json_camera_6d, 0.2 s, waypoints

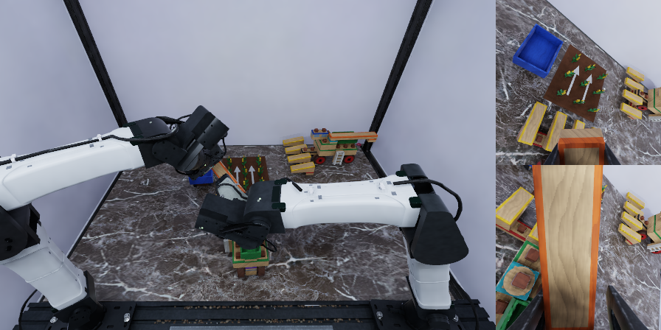R -1 95 595, -2 -16 99, 74 -66 -9, 43. L -106 -20 623, 9 -3 100, 75 -65 -8, 31. Camera 660, -1 -76 -65
{"right": {"position": [-0.001, 0.095, 0.595], "rotation": [-0.670, -0.731, -0.127, 0.742, -0.664, -0.094], "gripper": 0.043}, "left": {"position": [-0.106, -0.020, 0.623], "rotation": [-0.651, -0.758, 0.037, 0.754, -0.651, -0.082], "gripper": 0.031}}

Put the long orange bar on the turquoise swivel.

{"right": {"position": [0.000, 0.096, 0.591], "rotation": [-0.671, -0.729, -0.134, 0.741, -0.664, -0.099], "gripper": 0.043}, "left": {"position": [-0.106, -0.026, 0.620], "rotation": [-0.662, -0.749, 0.032, 0.743, -0.661, -0.099], "gripper": 0.000}}
